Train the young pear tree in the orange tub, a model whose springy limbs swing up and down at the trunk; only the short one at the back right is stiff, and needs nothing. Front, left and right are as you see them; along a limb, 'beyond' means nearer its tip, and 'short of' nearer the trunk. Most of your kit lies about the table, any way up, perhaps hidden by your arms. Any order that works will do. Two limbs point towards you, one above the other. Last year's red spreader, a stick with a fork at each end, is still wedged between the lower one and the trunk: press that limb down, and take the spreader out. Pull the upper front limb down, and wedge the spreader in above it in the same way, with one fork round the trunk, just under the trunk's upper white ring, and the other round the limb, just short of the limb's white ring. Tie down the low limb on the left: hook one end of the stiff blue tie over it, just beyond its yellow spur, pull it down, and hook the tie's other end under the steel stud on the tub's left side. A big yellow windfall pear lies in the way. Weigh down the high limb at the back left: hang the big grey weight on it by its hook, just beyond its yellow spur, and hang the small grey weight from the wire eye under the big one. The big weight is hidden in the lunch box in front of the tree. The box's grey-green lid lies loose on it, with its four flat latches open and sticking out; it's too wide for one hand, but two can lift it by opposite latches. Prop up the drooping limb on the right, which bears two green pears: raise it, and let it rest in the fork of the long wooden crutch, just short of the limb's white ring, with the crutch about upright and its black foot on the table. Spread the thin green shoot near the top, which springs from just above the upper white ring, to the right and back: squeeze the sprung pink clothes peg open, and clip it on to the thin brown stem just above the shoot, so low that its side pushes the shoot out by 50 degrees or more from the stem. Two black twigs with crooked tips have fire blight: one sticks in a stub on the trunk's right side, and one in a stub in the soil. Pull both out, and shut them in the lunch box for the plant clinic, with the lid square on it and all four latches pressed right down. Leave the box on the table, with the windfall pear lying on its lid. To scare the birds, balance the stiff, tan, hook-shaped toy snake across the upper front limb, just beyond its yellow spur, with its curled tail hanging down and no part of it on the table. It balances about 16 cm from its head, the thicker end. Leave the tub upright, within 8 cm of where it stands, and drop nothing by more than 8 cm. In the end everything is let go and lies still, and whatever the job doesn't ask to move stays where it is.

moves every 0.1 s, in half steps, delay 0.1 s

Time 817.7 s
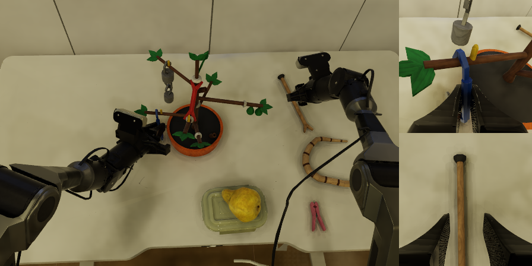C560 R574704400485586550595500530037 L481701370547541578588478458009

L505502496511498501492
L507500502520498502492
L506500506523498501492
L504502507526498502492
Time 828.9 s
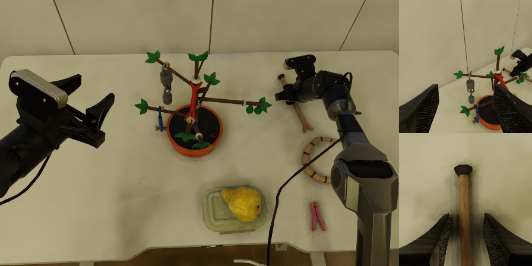C560 R570715409485585551596499529037 L458625341547526584586508449059

R499508496 L525578452481552493500
R499508496 L540570460484546490500
R498508494496498501462 L532548475489528491500
R498508494496498501462 L519532486492516494500
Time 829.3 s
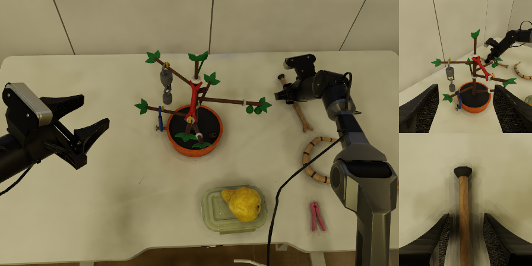C560 R570715409485585551596499529023 L461633335566529570572503431059

R498508494496498499476 L510522493492508496500
R498508494496498499491 L507520496491506499500
R500508494496498499491 L507522496491506499500
R498508494496498501491 L507522496491506499500
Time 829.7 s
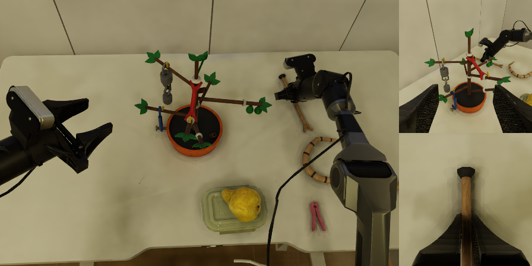C560 R570715409485585551596499529009 L462634334567528569571502430059

R498478494 L507520496493506498500
R499448496498498501491 L507520496493504498500
R498434494 L507520496493504498500
R499422498 L505520496493504498500
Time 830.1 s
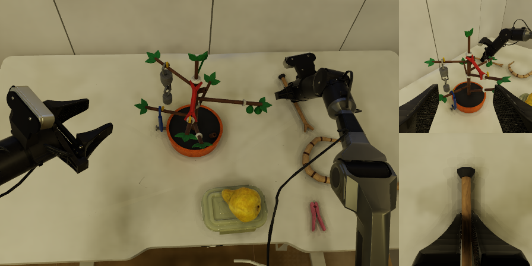C560 R569713408484586549595500530009 L462634334567529569571502430059

R502448499 L503520497493504498500
R501476497500500500491 L505520496493504498500
R501492497 L505520496491504499500
R501496497 L507520496491504499500
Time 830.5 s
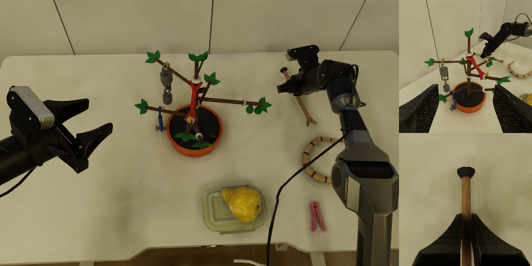C560 R569707409484585550595500531009 L462634334567529569571502430059

R501496497 L505520496493504498500
R501496497 L505520496493504498500
R501496497 L503520497493504498500
R501496497 L505520496493504498500
R501496497 L505520496493504498500
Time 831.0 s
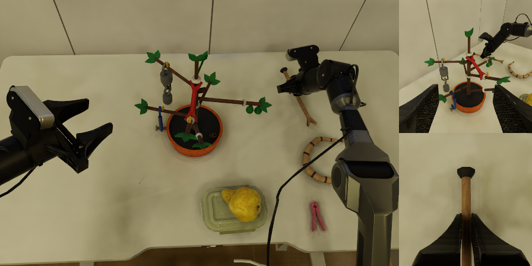C560 R569707408484585550595500531009 L462634334567529569571502430059

R501496497 L507520496493504498500
R502496499 L505520496493504498500
R502494499 L505520496493504498500
R500494500 L505520496493504498500
R500494500 L505520496493504498500
R500494500 L505520496493504498500
R500494500 L505518496493504498500
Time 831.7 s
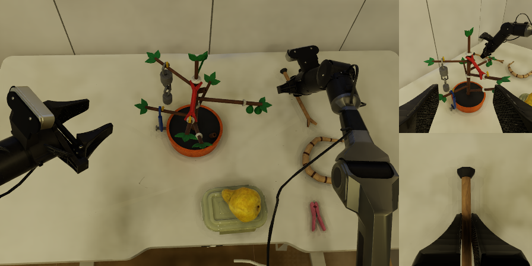C560 R569707408484586549595501531009 L462634334567529568571501430059

R500494500 L505512496496504499500
R503494501 L503506497
R503494501 L502504499
R500494500
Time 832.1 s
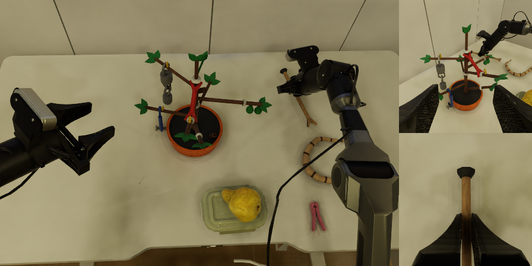C560 R569707408484586549595501531009 L462636334568530567570499429059

R500494500
R500494500
R500494500
R500494500
R503494501
R501494502
R501496502
R501496502
R504490501498512501491
R508486500497524503491
R519484492492550507491
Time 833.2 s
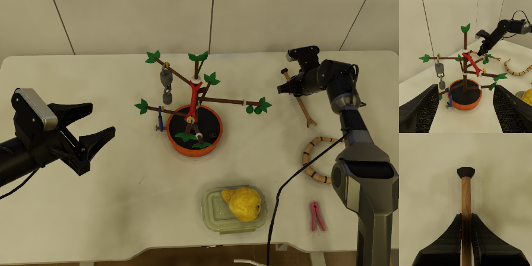C560 R570707408486586548597501526009 L463636334569530566570499428059

R524482484488572510491
R529488472488588510491
R530500463488596508491
R531510451489598505491
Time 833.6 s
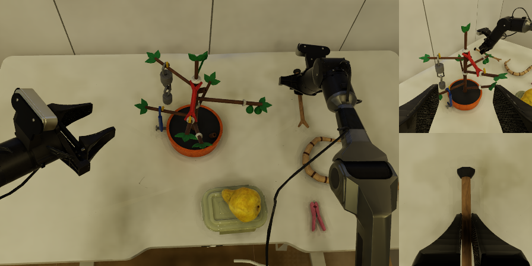C560 R574705405501589546599505489009 L463636334569530566570499428059

R532518442490598501491
R535522431496598495491
R537522424501598491491
R536522422506592486491
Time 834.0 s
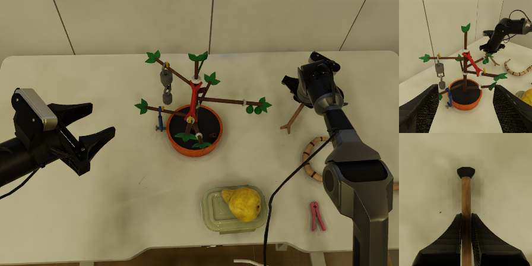C560 R579708395524591535579503439009 L463636334569530566570499428059

R537522424509584482491
R526532450508554487491
R515544474504528492491
R506540494501508496491
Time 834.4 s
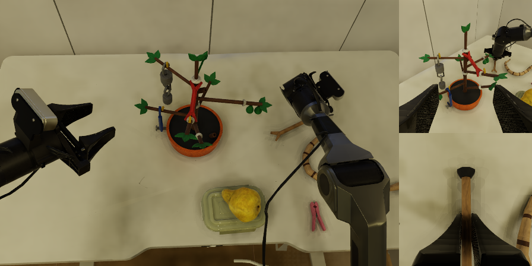C560 R584712384543587525548501412009 L463636334569530566570499428059

R502532499
R503522501
R502510499
R502510499
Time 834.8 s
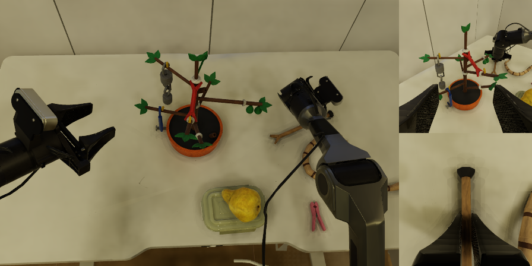C560 R585714384545586524546501411009 L463636334569530566570499428059

R502510499
R502510499
R502510499
R502510499
R502510499
R502508499
R500508500
R499506498
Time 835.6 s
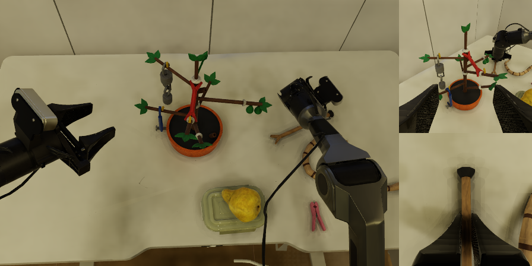C560 R585715384545586524546501411009 L463636334569530566570499428059

R499506498
R499506498
R499506498
R499506498
R499506498
R499506498
R499506498
R499506498
R499506498
R497506499
R497504499
R497504499
R499506498
R499504498
R499504498
R497506499
R497504499498502501531
R499504498498502501531
R500502500500502500523
R499504498498502501506
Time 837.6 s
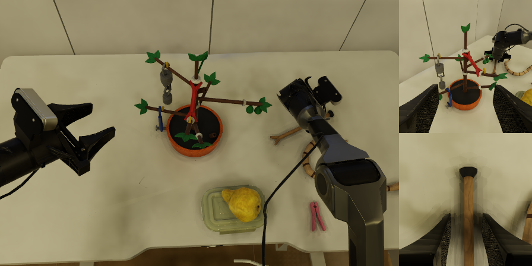C560 R585715384545585525547501412037 L463636334569530566570499428059

R499504496
R499502496
R501502496
R496492493
R488482489499502503500
R482468483
R475454479
R474448483
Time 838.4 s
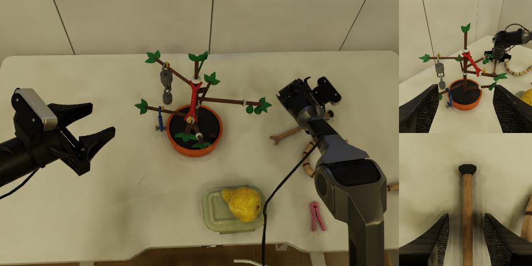C560 R583714383545586524547500412038 L463636334569530566570499428059

R477448488
R500452494499490496500
R519450500497480490500
R533438498490454480500
